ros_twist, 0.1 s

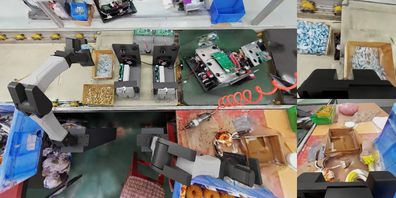R -89 -667 163, 1 -84 -55, -100 0 -1, 37. L 497 153 114, 52 -7 -85, 1 -100 9, 4. Camera 82 -227 853, 23 0 -97, -1 -100 0

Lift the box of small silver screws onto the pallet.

right_twist: {linear: {x: 0.000, y: 0.000, z: 0.000}, angular: {x: 0.00, y: 0.00, z: 0.00}}
right_gripper: {position: 0.037}
left_twist: {linear: {x: 0.003, y: 0.005, z: 0.017}, angular: {x: 0.01, y: -0.07, z: 0.01}}
left_gripper: {position: 0.000}
